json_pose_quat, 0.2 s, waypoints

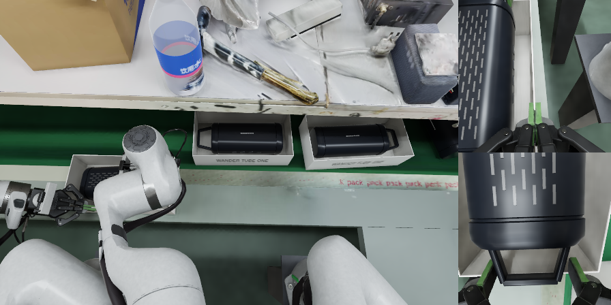R 292 170 97, 0 4 -100, 100 0 0, 91. L 200 404 91, 0 -78 -63, -100 1 -1, 3. Camera 62 -34 945, 37 1 -93, 3 -100 0
{"right": {"position": [0.292, 0.170, 0.097], "rotation": [0.011, -0.706, -0.708, -0.014], "gripper": 0.091}, "left": {"position": [0.200, 0.404, 0.091], "rotation": [0.305, 0.635, -0.640, 0.307], "gripper": 0.003}}

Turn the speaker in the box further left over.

{"right": {"position": [0.291, 0.175, 0.099], "rotation": [0.011, -0.707, -0.707, -0.018]}, "left": {"gripper": 0.000}}
